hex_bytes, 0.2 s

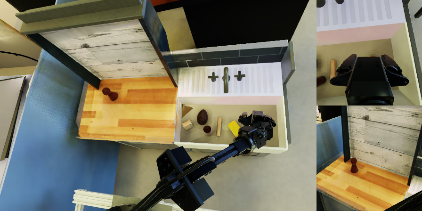R 101 712 175, 11 84 53, 98 1 -21, 53. Camera 792, -29 91 31, 95 30 0

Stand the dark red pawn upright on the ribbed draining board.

88366E6957CA8298330CA
